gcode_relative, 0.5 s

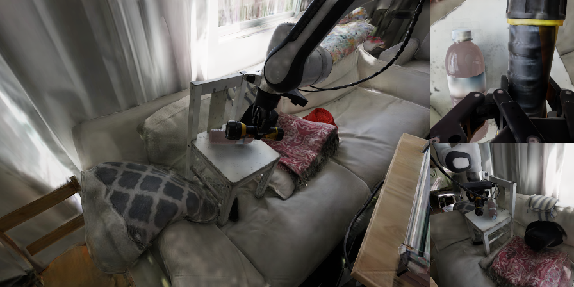R 551 91 412, 11 15 -98, -74 68 2, 41. Camera 253 614 892, 52 -54 -67, -74 -67 -4

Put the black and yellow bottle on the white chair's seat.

G91 G1 X7.0 Y20.6 Z-37.3 A0.2 B-0.2 C1.7 S1.7
